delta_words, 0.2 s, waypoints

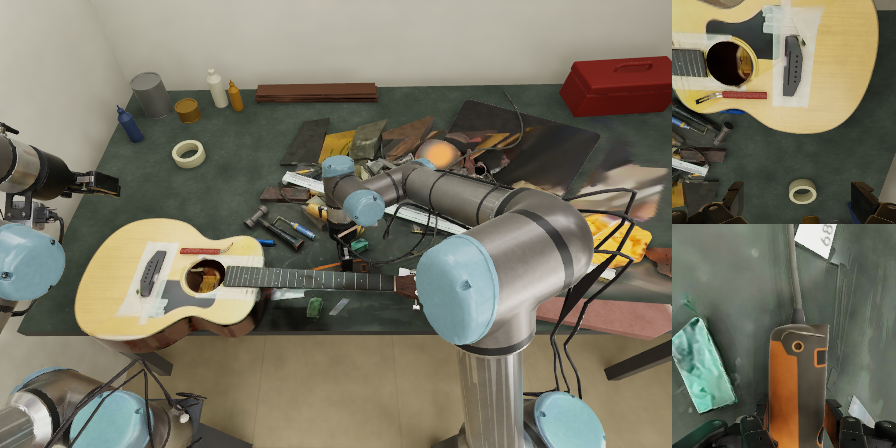R 4 927 486, 4 93 -37, 12 -37 -92, 49. L -471 549 456, 0 89 46, -100 0 0, 88. Camera 954, -2 83 56, 100 2 0

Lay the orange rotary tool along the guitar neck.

R right 0 tipaway 0 close 35 L close 4
